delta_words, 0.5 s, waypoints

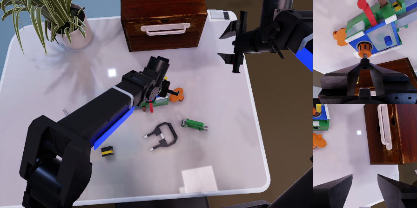R 206 485 357, -36 80 48, 6 -50 87, 46. L -5 608 273, 17 86 49, -94 -1 35, 20. Camera 759, -2 95 30, 100 2 0

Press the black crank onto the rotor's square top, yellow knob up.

R right 0 tipaway 0 close 1 L left 1 down 6 near 2 cw 18 close 13
